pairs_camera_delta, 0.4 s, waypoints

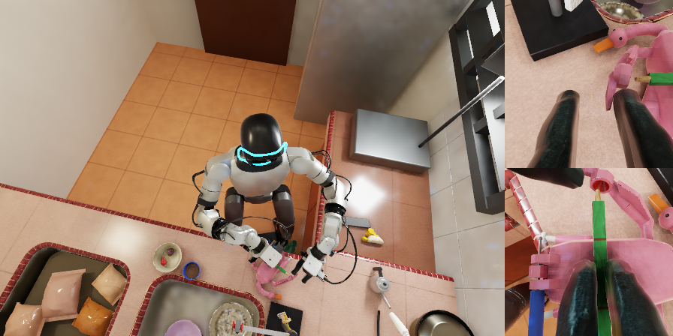R 72 336 895, 51 70 50, -65 69 -31, 5. L 168 380 878, -50 82 29, -78 -57 27, 24. Camera 1127, 0 -43 -90

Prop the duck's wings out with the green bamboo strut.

R: position x=+2 y=+1 z=+0 rotation rx=-0.1 ry=-0.1 rz=+0.0 grip=-5 | L: position x=-10 y=-14 z=+8 rotation rx=+0.4 ry=-0.2 rz=-0.1 grip=+1
